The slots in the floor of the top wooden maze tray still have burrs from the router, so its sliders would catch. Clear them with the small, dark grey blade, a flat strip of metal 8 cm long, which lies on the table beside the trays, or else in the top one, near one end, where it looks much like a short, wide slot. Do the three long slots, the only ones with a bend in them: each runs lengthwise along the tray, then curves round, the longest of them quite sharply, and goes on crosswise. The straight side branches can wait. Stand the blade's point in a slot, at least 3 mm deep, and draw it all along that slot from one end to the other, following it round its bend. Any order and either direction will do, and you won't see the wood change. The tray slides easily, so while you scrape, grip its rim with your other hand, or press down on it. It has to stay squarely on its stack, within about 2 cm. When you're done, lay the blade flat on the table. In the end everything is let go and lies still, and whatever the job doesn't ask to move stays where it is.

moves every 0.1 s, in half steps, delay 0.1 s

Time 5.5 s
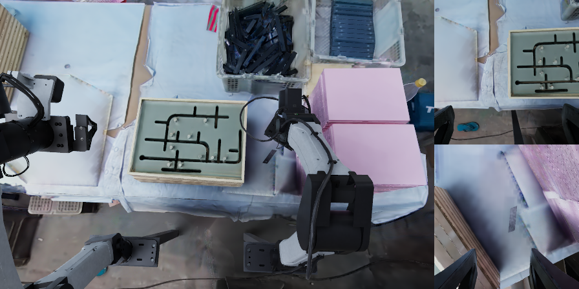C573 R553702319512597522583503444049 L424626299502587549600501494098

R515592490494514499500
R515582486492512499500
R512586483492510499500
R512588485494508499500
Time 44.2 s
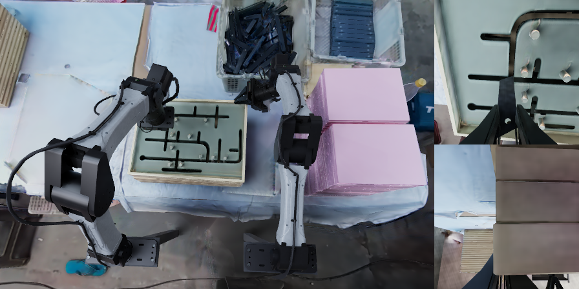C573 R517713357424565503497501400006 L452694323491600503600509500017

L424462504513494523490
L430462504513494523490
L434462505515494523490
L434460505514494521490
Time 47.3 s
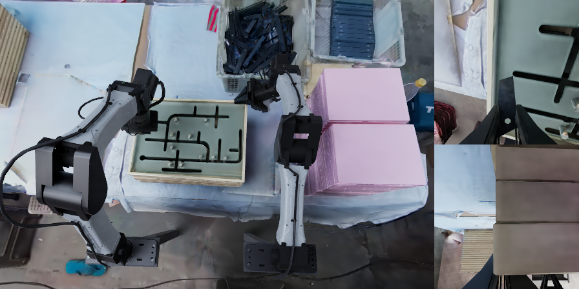C573 R517713357424565503497501400006 L438697320475597498597525504017

L515518506494502503490
L515518506494502503490
L515516506
L515512506
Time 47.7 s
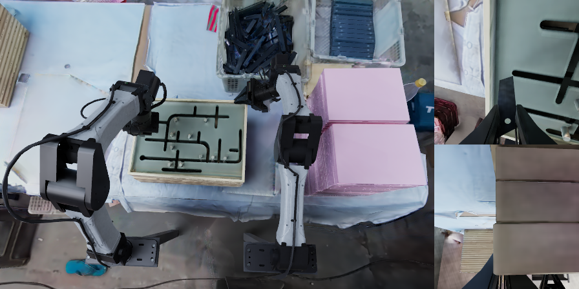C573 R517713357424565503497501400006 L438699319474596496596526503017

L515506508
L513506511
L513506511
L511506507
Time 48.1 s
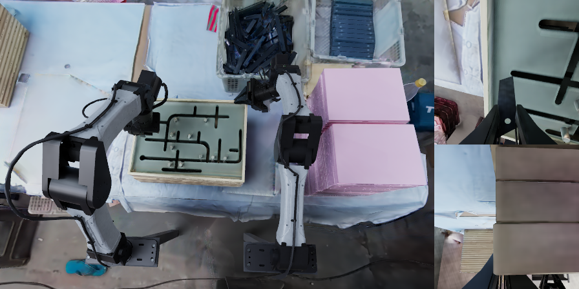C573 R517713357424565503497501400006 L439699320474596496596526502017

L506504501
hold
hold
hold
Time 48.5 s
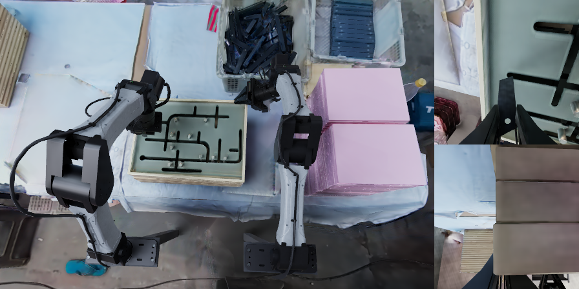C573 R517713357424565503497501400006 L440700321474596495596527502017

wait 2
L500506498498500502490
L499510494496500502490
L499510494
L497512492494500501490
L497514492
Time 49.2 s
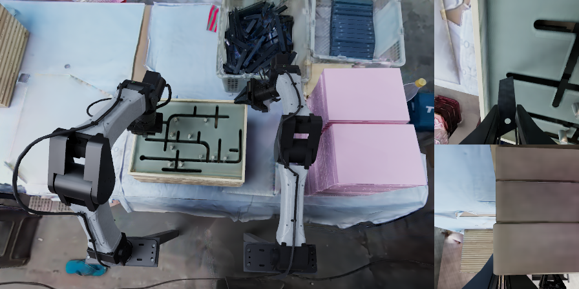C573 R517713357424565503497501400006 L440701320473596494596527502017

L497518492494500501490
L497516492494500501490
L504516496
L508512501498498500490
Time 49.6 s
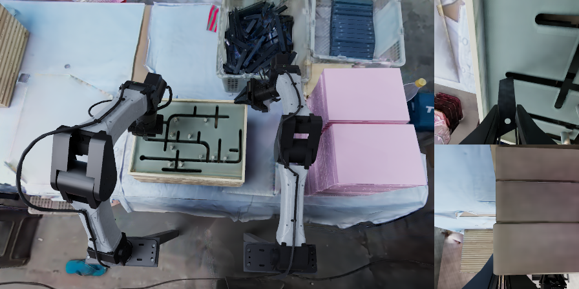C573 R517713357424565503497501400006 L439703319472596491596528501017

L513510505500496500490
L515512504
L515510504502496500490
L515510504502496500490
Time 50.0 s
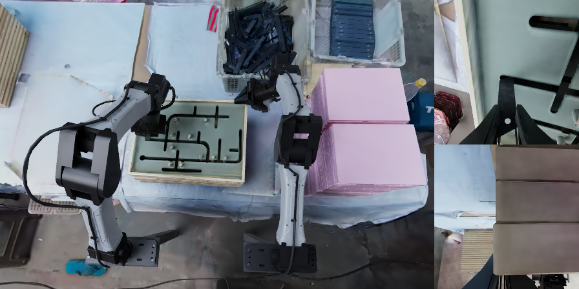C573 R517713357424565503497501400006 L441705320471595490596529502017

L513506505
L508504503
L504502504
hold
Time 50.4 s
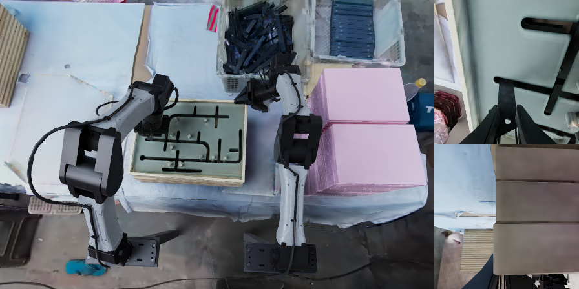C573 R517713357424565503497501400006 L443706320471595490596529503017

hold
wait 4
L521504494499494492490
L541504488496490486490
L557504484496488482490
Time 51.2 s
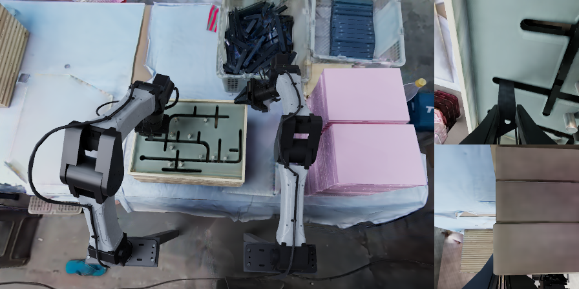C573 R517713357424565503497501400006 L444706320472595490596529504017

L562502481496488482490
L563502485496490482490
L563500487496494484490
L557502490496504486490
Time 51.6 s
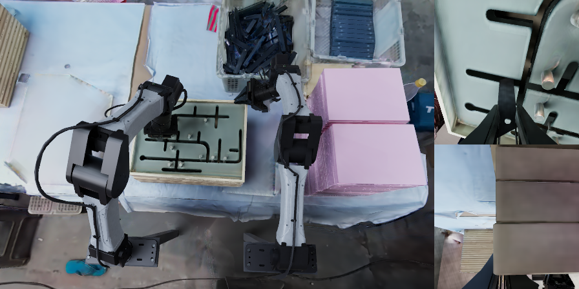C573 R517713357424565503497501400006 L452706319478597489597523507017

L551502490495516489490
L546502497497528488490
L545502503497540488490
L542502501497544490490
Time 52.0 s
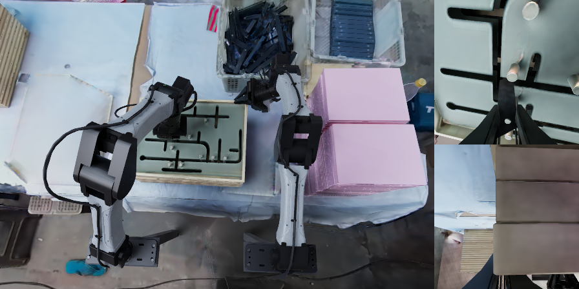C573 R517713357424565503497501400006 L461706318481598490598519498017

L542502501497544490490
L546500495495530490490
L549500491495516490490
L557500492495506489490
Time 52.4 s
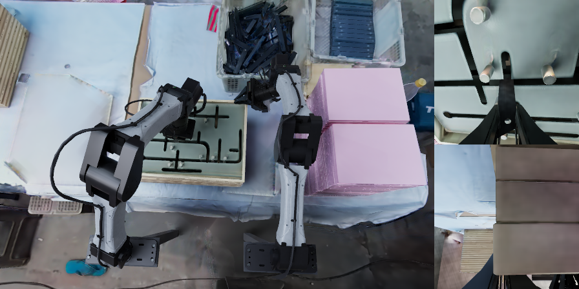C573 R517713357424565503497501400006 L466707318482598492597517482017

L561500489496502486490
L565500489496500486490
L567500487496500486490
L565500489496492486490
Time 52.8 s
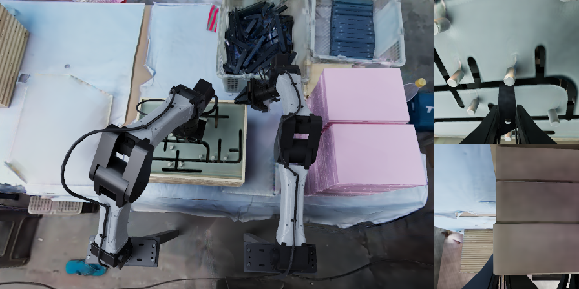C573 R517713357424565503497501400006 L477706318487599494597512479017

L561502487496484486490
L553502488495484487490
L547500487495488489490
L533500486495500490490
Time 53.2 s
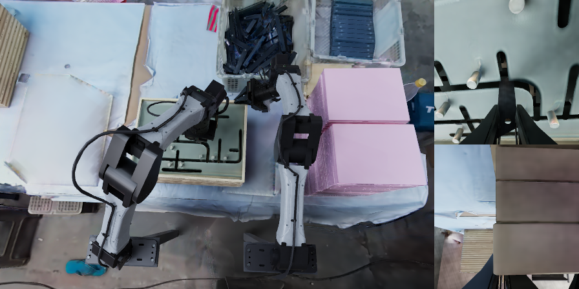C573 R517713357424565503497501400006 L485707317491599493598508483017

L523500487493512493490
L515500490493520493490
L511500491495528492490
L511500489495538492490
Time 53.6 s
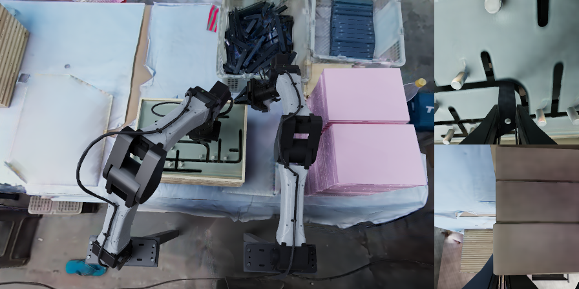C573 R517713357424565503497501400006 L488707316493599493598505480017

L515500486493546493490
L514500484493552493490
L517500486493556493490
L517500486493556493490
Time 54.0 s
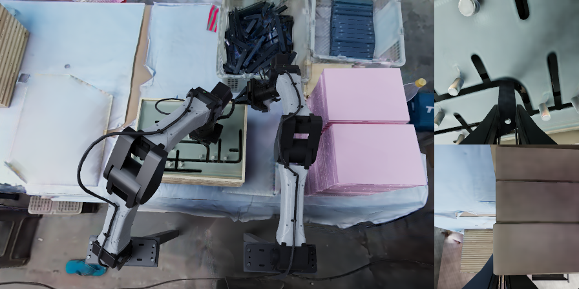C573 R517713357424565503497501400006 L489707316493599493592504461017

L517500486493558493490
L517500486495556492490
L515500488495554492490
L513500487493554493490
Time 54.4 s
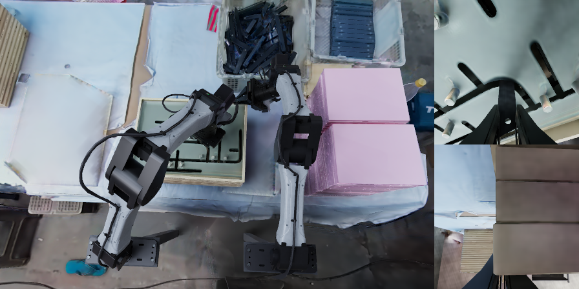C573 R517713357424565503497501400006 L490707314492599493579502439017

L510500485491554493490
L507502487494554497490
L503500490496554498490
L503502488494554499490
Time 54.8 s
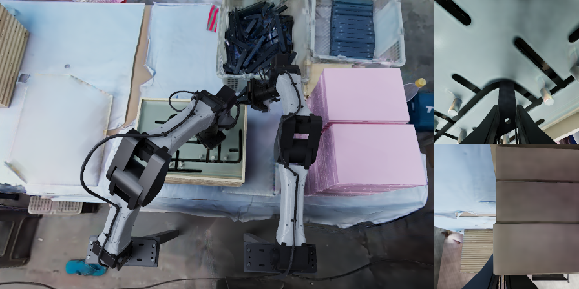C573 R517713357424565503497501400006 L491707314492599493563500422017

L504502485494556499490
L504502483492556499490
L502502482492556501490
L502502482490558501490
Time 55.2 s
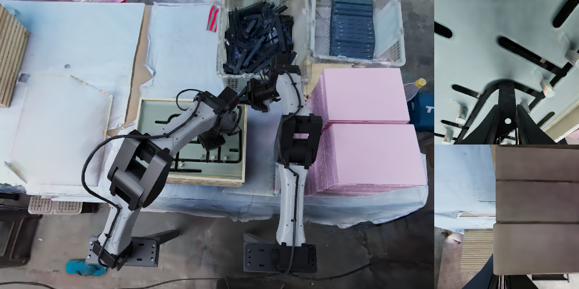C573 R517713357424565503497501400006 L492707313490599494542499409017

L502502480490558501490
L502504478488558501490
L499504476488556501490
L499504472486550504490
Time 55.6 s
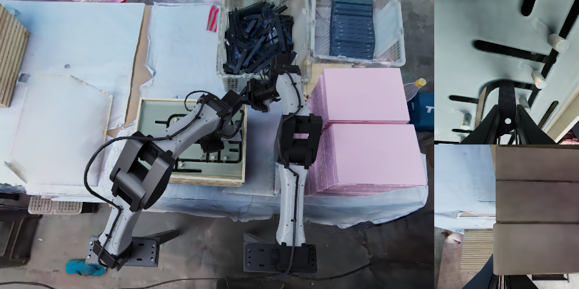C573 R517713357424565503497501400006 L492707310487599493514495401017

L499504472486544504490
L499504474488536503490
L500504478490524503490
L500504478490514503490
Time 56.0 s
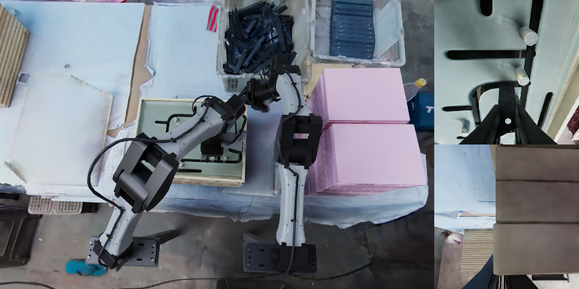C573 R517713357424565503497501400006 L493707307484598490498490401017

L497504476492508505490
L498504482494506503490
L498502486494504503490
L495502489494502503490
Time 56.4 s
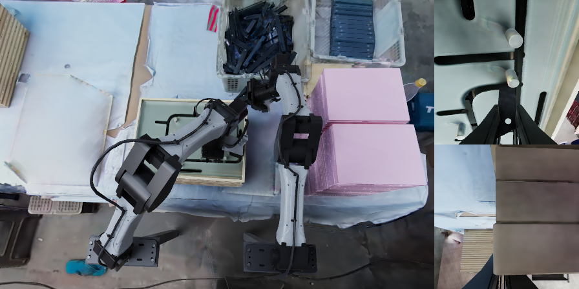C573 R517713357424565503497501400006 L493707304482598489495488401017

L495502490
L499500494
L499500494
L500500496
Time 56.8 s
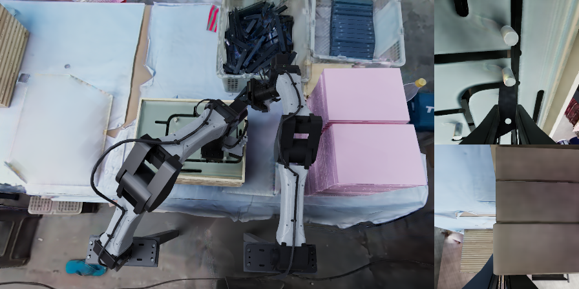C573 R517713357424565503497501400006 L492707304481597488495487401017

hold
hold
hold
hold
L498470500504500496490
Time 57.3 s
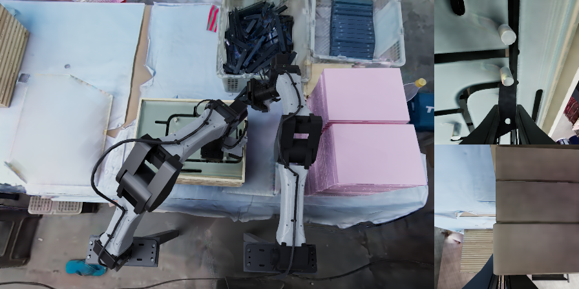C573 R517713357424565503497501400006 L492707303480597487495486401017

L494442501507500493490
L492418499513494491490
L490396499517490488490
L481398490519480490490
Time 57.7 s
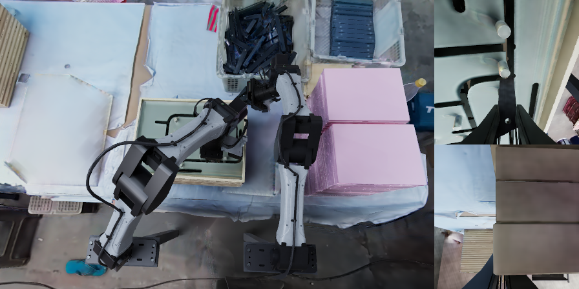C573 R517713357424565503497501400006 L492700303483598490494489401017

L472414479515470492490
L461436472513458495490
L455446471512450497490
L447458478514446496490
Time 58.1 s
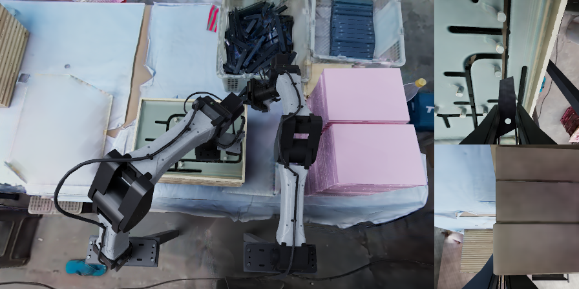C573 R517713357424565503497501400006 L489690300487599495505495400017

L444468488515442494490
L432480499515440494490
L426488508515438494490
L423492510514440496490
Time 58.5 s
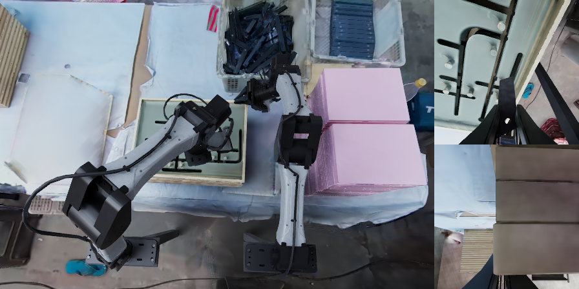C573 R517713357424565503497501400006 L481686298490599497532501405017

L425494510514442496490
L425496510515442494490
L425496510516442496490
L422496508516442496490
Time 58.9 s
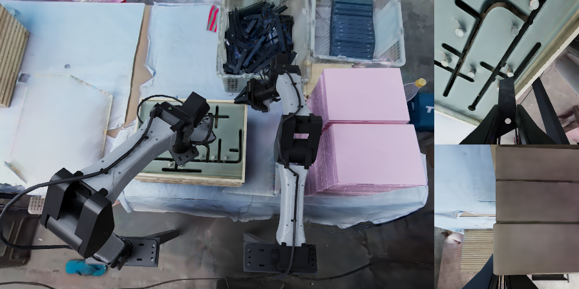C573 R517713357424565503497501400006 L472687299492600499553504416017

L422496508516442496490
L420496507516442496490
L420496509516442498490
L422498508516442498490
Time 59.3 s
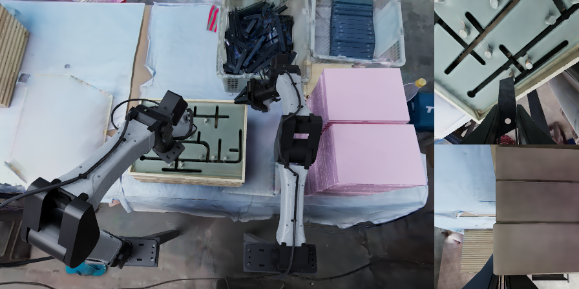C573 R517713357424565503497501400006 L461688301494600503574507433017

L422500506516444498490
L420500505516444498490
L420498505516442498490
L426498504516446498490
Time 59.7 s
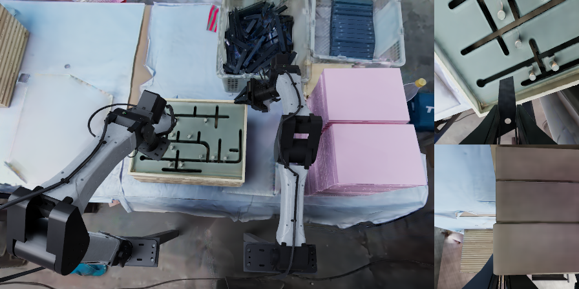C573 R517713357424565503497501400006 L451688303494600508589509455017

L434498503514452498490
L444498500512458499490
L459498496510470499490
L463498496508474501490
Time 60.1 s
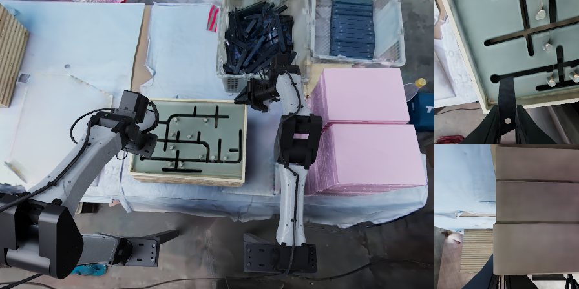C573 R517713357424565503497501400006 L442689305493599511597509476017

L465496496508476501490
L464496498508474501490
L464496498508476501490
L466496498510476501490
